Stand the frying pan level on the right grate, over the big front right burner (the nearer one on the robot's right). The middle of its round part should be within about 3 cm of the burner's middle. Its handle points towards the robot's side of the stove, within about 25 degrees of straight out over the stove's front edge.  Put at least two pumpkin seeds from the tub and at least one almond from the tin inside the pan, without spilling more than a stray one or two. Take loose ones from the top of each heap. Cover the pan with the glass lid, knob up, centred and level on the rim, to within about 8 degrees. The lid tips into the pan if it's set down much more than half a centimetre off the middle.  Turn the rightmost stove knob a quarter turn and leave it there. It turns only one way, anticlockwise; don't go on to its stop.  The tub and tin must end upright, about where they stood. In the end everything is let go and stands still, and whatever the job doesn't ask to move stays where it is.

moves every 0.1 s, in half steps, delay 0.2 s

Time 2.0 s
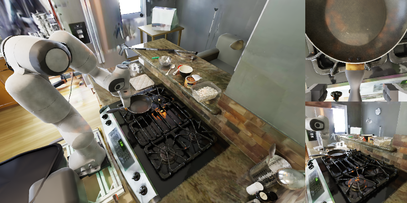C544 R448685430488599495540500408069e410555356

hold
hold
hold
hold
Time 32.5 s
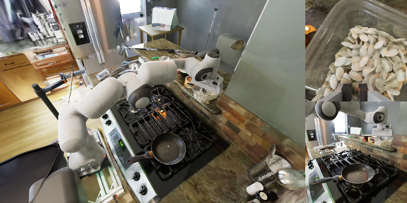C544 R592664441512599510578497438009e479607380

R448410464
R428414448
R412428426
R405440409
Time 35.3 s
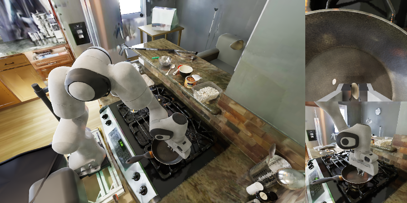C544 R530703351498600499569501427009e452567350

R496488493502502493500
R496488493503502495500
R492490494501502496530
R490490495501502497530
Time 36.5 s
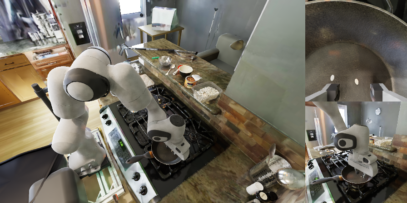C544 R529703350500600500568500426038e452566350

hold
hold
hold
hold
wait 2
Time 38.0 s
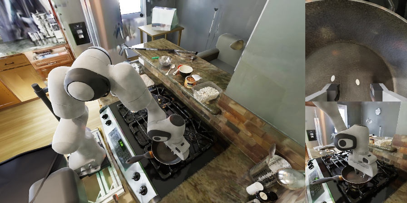C544 R529703350500600500568500426038e452566350

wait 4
R500460500
R500420500
R497384505503498501500
R495358510
R504362549508488497500
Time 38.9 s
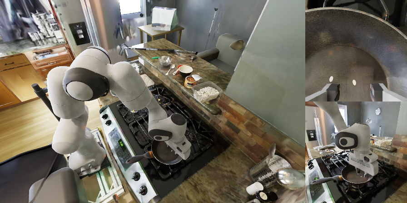C544 R531700350500600499568499426038e450565350

R511378585511480494500
R523400627515470495500
R532420654520464496500
R540428666522460495500
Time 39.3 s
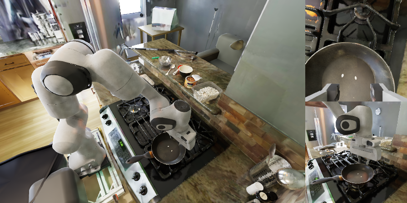C544 R534681357503600501571499430038e439560350

R546432666523460494500
R552434664523458494500
R558438662524458496500
R560442663524458496500
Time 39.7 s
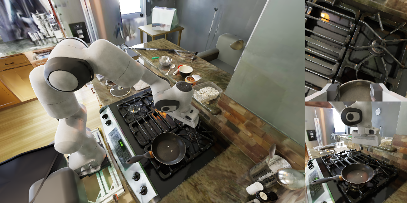C544 R540669381507599510583500444038e438560353

R563442665524458496500
R563444667524458496500
R564442668524456496500
R563448667524458496500
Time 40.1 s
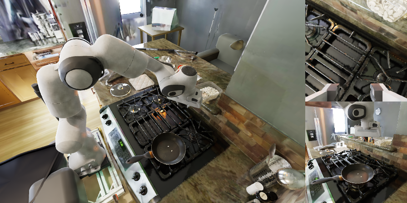C544 R550659408508597522593500463038e443563358

R565452664524462496500
R565464658520468498495
R563474654519470500495
R562488648515476501491
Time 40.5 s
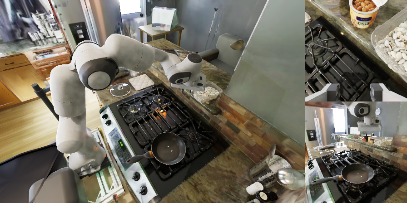C544 R558651432508595531598499479036e452569365

R560498644513480500492
R560508638509486501495
R561516634507490502500
R560518632505494503500
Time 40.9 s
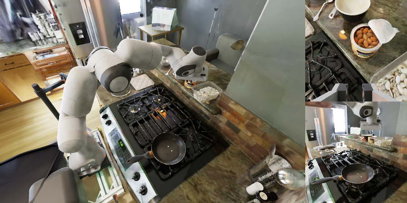C544 R564650451506593536599499488020e461578371

R562518631
R550510593
R540502556
R528494522
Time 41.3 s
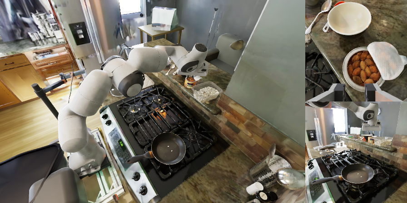C544 R569654469504593537600500491024e469592381

R520484504
R514480498
R508480499
R504486501
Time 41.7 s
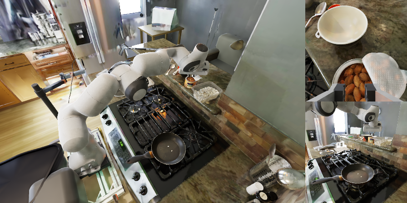C544 R573656474504592538600500490024e473602385

R502494499
hold
R498504501
hold
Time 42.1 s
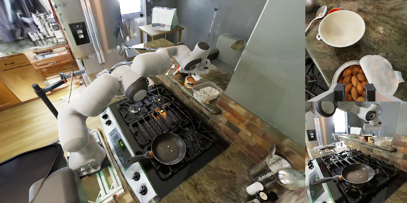C544 R574653474504592538600500491024e473602386

hold
hold
hold
hold
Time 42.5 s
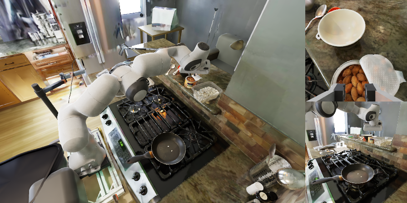C544 R574654474504592538600500491024e473603386

R497508505500502500500
R495520510496504499500
R496530512
R496536514496504499500
R498538513495504497500
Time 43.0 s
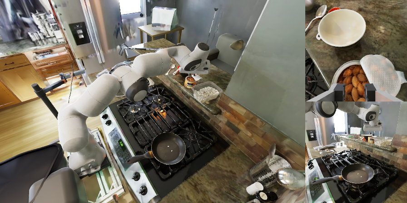C544 R573655475503592538600501490024e474603386

R502536512497504497500
R504532513496504495500
R506532513498504494500
R506522511498502494500
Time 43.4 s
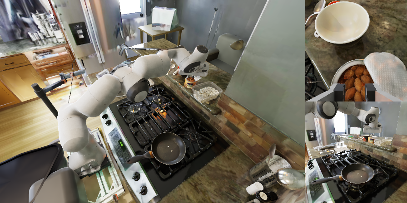C544 R573660475501593538599503490024e474605387

R506520511498502494500
R506520511498502494500
R506518511498502494500
R503520509498502494500
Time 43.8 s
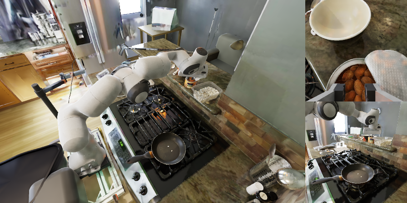C544 R573663476501593537599503490024e474606387

R503522508498502494500
R500522506498502494500
R499520504498502494500
R499516504498502494500
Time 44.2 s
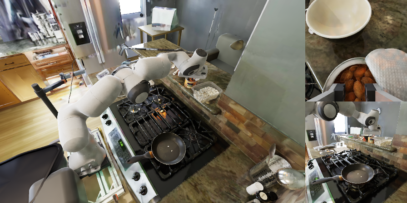C544 R573665476502593538599503489024e475607387

R499516503496502495500
R497516503
R497516503
R497516503
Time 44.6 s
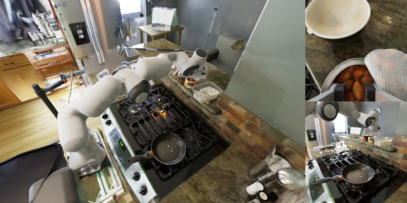C544 R573665476502593538599502489024e475607387

R496516501
R496516499
R495516497
R495516497
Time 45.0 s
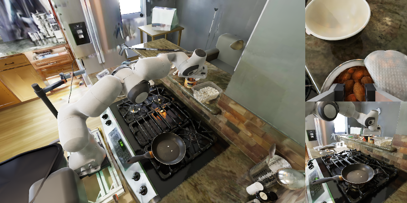C544 R573666477504592538599501489024e474607388

R495516497497500499495
R495516497497500499495
R494516496496500499495
R494516496496500501495
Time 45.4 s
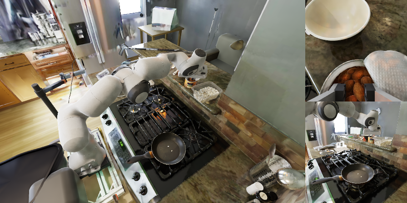C544 R573666477504592538599500489016e474607388

R494516494496500501495
R494516494496500501495
R494516494496500501495
R494516494496500501495
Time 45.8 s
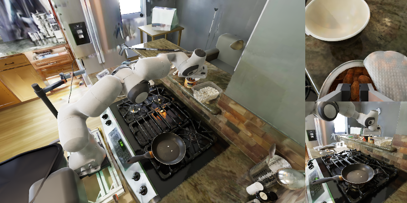C544 R573666478504592538599500489010e474607388

R494516494496500501495
R494516494496500501508
R494516494
R494516494
